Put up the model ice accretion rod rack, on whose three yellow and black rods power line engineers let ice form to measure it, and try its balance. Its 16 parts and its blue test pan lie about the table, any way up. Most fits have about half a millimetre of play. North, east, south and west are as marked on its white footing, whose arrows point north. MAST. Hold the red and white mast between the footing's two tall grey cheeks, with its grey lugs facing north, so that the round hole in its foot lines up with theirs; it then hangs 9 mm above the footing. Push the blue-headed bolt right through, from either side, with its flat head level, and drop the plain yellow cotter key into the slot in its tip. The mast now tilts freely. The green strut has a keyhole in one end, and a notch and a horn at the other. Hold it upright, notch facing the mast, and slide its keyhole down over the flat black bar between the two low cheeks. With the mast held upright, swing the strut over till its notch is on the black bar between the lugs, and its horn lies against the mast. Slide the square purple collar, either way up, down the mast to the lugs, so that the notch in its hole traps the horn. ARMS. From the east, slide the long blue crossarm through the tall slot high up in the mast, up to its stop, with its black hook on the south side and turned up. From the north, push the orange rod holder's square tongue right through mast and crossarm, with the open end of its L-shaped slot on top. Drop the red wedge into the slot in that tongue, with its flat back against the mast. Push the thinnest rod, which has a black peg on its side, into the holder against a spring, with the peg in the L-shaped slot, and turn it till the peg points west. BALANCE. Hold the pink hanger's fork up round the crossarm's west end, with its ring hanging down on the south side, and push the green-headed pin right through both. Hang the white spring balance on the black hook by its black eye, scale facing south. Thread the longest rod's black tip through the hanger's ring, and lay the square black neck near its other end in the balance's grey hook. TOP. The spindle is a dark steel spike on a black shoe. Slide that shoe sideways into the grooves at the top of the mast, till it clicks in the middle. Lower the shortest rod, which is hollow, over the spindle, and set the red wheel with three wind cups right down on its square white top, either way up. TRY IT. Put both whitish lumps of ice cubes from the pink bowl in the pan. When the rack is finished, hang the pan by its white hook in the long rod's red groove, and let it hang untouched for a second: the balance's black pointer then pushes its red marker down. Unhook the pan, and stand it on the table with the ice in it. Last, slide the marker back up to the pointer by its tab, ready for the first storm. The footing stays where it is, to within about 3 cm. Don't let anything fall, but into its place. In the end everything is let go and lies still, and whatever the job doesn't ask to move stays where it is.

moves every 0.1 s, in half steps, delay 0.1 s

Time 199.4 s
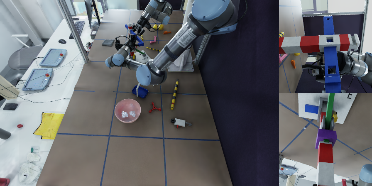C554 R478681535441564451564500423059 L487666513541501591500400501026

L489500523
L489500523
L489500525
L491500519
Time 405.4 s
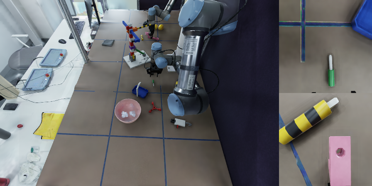C554 R531751639504600497544501590013 L525735464500600500400500500057

R500470500
R500432500
R500400498
R500372498
R500356498
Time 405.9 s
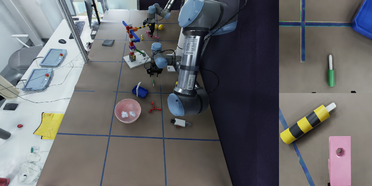C554 R530745639504600497544500590013 L525735464500600500400500500057

R500370496
R502388496
R502424498
R502452498
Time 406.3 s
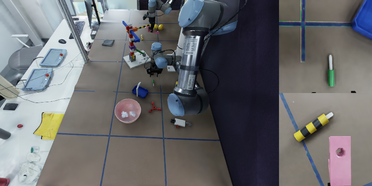C554 R530730639504600497544500590013 L525735464500600500400500500057

R502472498
R500486498
R500492498
R500496498
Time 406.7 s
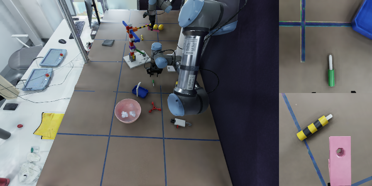C554 R531725639504600497544500590013 L525735464500600500400500500057

hold
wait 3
R494504496500498502490
R475512485498492508490
R446522467495480516490
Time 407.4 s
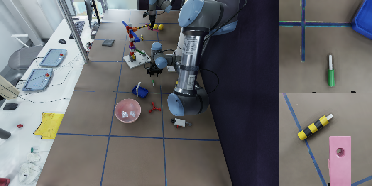C554 R530725639504600497544501590013 L525735464500600500400500500057

R411532445489468529490
R376538418486454543490
R342540392483444555490
R315534366480436567490
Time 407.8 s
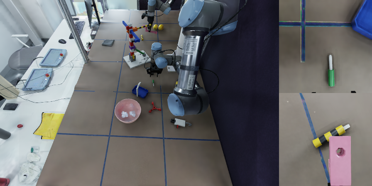C554 R521728633494600494533508594013 L525735464500600500400500500057

R295522341478430579490
R339512370483446565490
R332496355484446571490
R328476343484448579490
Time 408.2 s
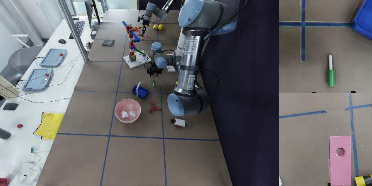C554 R499731617469593481503521598013 L525735464500600500400500500057

R312454322483446593490
R352456356488458575490
R352436350486462583490
R358418351487468587490
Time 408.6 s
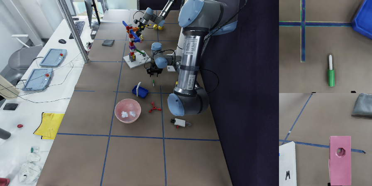C554 R478728598446577466474524594013 L525735464500600500400500500057

R358396347487472595490
R364378351485478599490
R379368366485486597490
R396366385485496591490
